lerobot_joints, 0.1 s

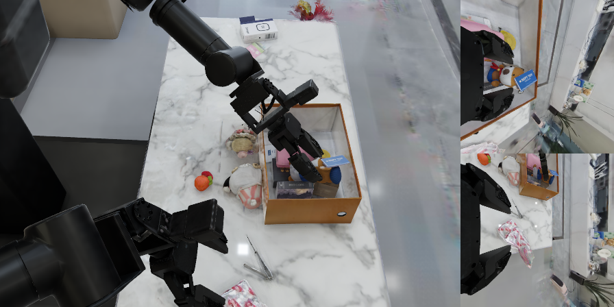R joints 17 -61 16 -129 -80 27 -47, 368 -281 187, 62 0 -78, 0 -100 0, 82. L joints -31 17 -54 -61 64 10 13, 576 30 84, 71 -36 -61, -17 -92 34, 66. Camera 385 -550 911, -3 60 -80, 100 5 0
{"right_j1.pos": 16.9, "right_j2.pos": -61.1, "right_j3.pos": 16.4, "right_j4.pos": -128.5, "right_j5.pos": -79.6, "right_j6.pos": 27.1, "right_j7.pos": -47.2, "right_grip.pos": 100, "left_j1.pos": -31.3, "left_j2.pos": 16.7, "left_j3.pos": -53.7, "left_j4.pos": -60.9, "left_j5.pos": 64.0, "left_j6.pos": 9.8, "left_j7.pos": 13.1, "left_grip.pos": 80}

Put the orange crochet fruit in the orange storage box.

{"right_j1.pos": 16.9, "right_j2.pos": -61.1, "right_j3.pos": 16.4, "right_j4.pos": -128.5, "right_j5.pos": -79.6, "right_j6.pos": 27.1, "right_j7.pos": -47.2, "right_grip.pos": 100, "left_j1.pos": -31.3, "left_j2.pos": 16.7, "left_j3.pos": -53.8, "left_j4.pos": -61.0, "left_j5.pos": 63.8, "left_j6.pos": 9.5, "left_j7.pos": 13.1, "left_grip.pos": 81}
